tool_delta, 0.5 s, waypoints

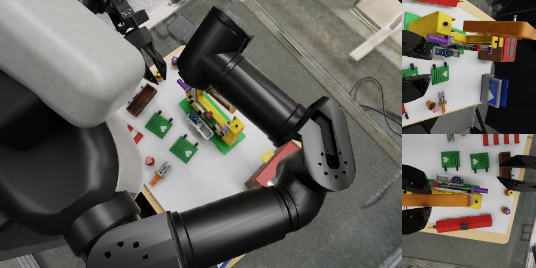R 33 794 351, -1 99 17, 66 -12 75, 21. L -131 900 410, 46 60 -66, -75 -15 -65, 23. Camera 1142, 0 97 25, 100 0 0

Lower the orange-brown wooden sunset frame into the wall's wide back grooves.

R499511511511487514479 L500500499500500500499
